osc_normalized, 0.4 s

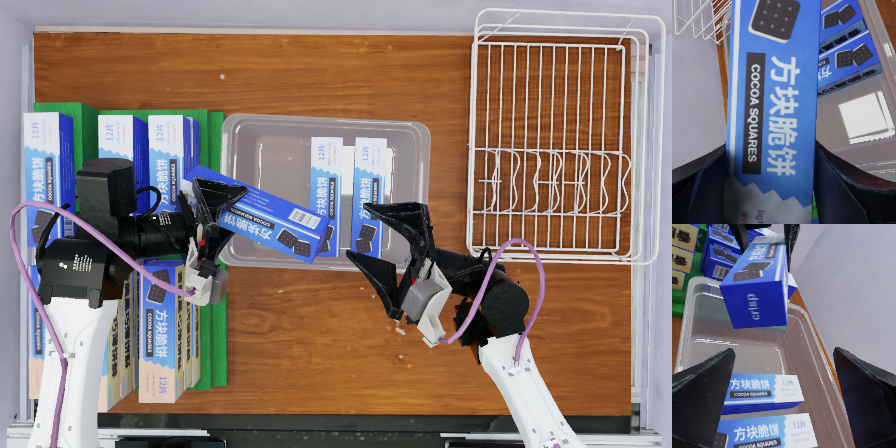R 425 -32 234, 23 97 10, 82 -24 53, 82. L 460 145 218, 12 -89 -45, -77 20 -60, 53. Camera 452 8 971, -2 0 -100, 2 -100 0

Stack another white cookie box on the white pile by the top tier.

[0.010, 0.073, -0.021, 0.003, -0.022, 0.020, -0.92, 0.000, 0.000, 0.000, 0.000, 0.000, 0.000, 0.71]
